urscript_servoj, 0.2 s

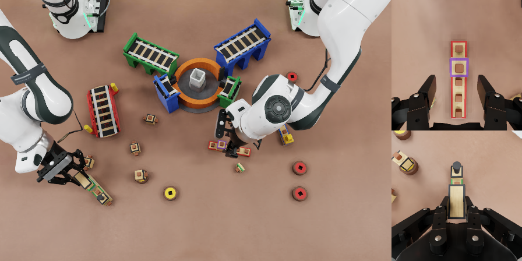R joints -12 33 24 -113 29 166 -68, 693 -378 102, 35 36 -86, 72 -69 0, 31. L joints -9 41 -27 -99 5 141 68, 567 120 86, -5 -26 -96, -98 20 0, 58. Camera 859 22 1059, -33 -1 -94, 0 100 -1
servoj([-0.2090, 0.5729, 0.4123, -1.9783, 0.5111, 2.8970, -1.1799]) # right
rq_move(165) # right
servoj([-0.1559, 0.7088, -0.4755, -1.7323, 0.0826, 2.4615, 1.1932]) # left
rq_move(86) # left

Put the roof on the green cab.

rq_move(254) # right
servoj([-0.1534, 0.6979, -0.4754, -1.7474, 0.0808, 2.4594, 1.1936]) # left
rq_move(87) # left
